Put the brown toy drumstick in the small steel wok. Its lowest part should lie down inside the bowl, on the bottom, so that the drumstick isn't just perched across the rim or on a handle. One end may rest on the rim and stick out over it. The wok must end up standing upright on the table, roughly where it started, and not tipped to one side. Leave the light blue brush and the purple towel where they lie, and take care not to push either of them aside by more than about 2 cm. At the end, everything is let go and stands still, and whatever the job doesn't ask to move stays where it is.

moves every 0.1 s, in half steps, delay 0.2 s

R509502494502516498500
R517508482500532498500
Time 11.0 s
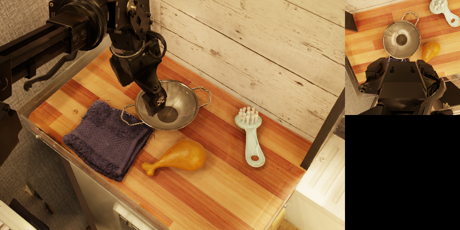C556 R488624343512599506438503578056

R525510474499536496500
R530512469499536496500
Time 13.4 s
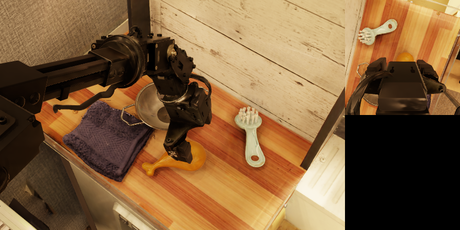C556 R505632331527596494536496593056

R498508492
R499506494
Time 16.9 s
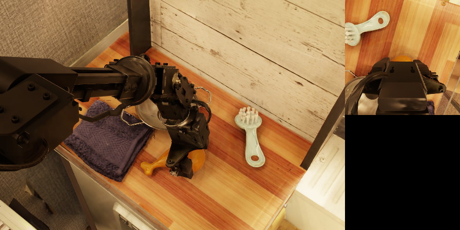C556 R505643329525597491538499593043

R500474502
R500450500503500504490
R497438505506500511490
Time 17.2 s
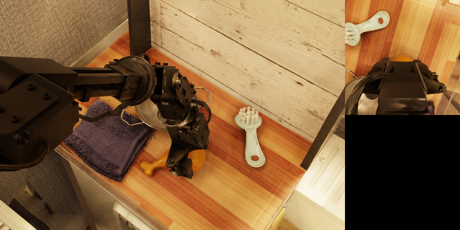C556 R505643329525597491538499593042

R499432513511502514490
R491448537511504514490
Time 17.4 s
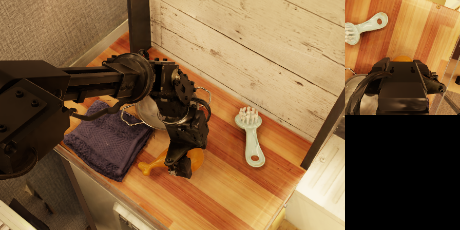C556 R504639328522597490536501593042

R482464561511502512490
R481478555506498511490
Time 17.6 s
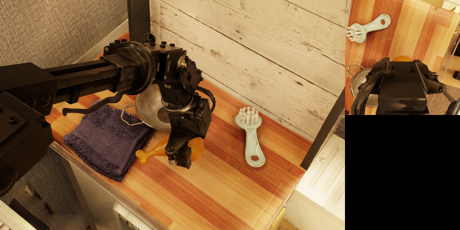C556 R504633329517598493537500593042

R478492552504498511490
R478500550505498513490
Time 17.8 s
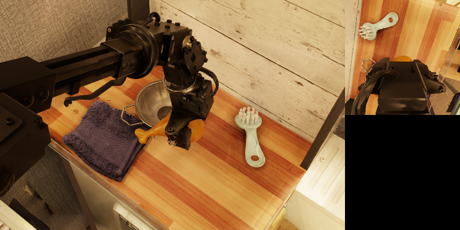C556 R503629334514599497539497592042

R479500545505498513490
R484500530502498508490
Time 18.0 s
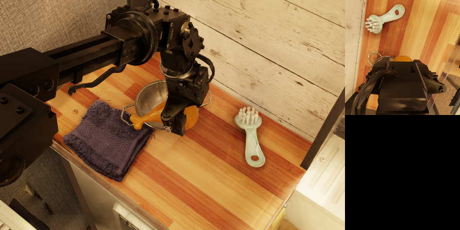C556 R501628339511599498539497592042

R488506523502498508490
R486510523504498511490
